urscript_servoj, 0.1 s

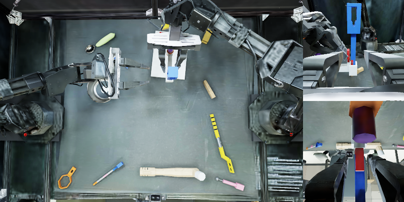R joints -36 29 -27 34 106 59, 154 -49 206, -60 6 -80, -3 -100 -5, 27. L joints 31 -2 46 -138 54 155, 129 25 236, -5 -100 1, -100 4 -6, 35. Camera 1 -7 855, 8 2 -100, 0 -100 -2
servoj([-0.6260, 0.5015, -0.4772, 0.5874, 1.8444, 1.0377]) # right
rq_move(146) # right
servoj([0.5485, -0.0283, 0.8016, -2.4005, 0.9388, 2.6971]) # left
rq_move(115) # left

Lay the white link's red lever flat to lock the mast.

servoj([-0.6271, 0.4802, -0.4685, 0.5864, 1.8415, 1.0333]) # right
rq_move(148) # right
rq_move(116) # left
